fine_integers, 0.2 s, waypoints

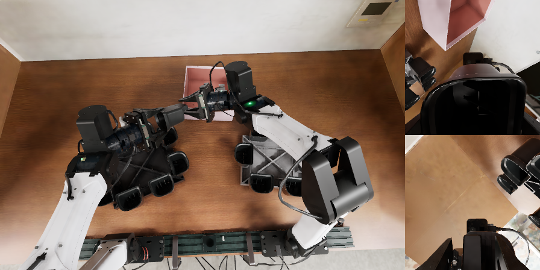R 393 69 215, 8 95 -30, -68 -16 -71, 33. L 341 126 231, 57 -72 -39, 69 16 71, 61. Camera 66 22 794, 37 -1 -93, -4 -100 -1
39325,6924,21521,-17388,7550,4401,3257,34075,12631,23138,15356,12387,-127,6134

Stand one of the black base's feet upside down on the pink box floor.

39317,7171,21648,-17397,7576,4305,3186,34075,12631,23138,15353,12372,-112,5489
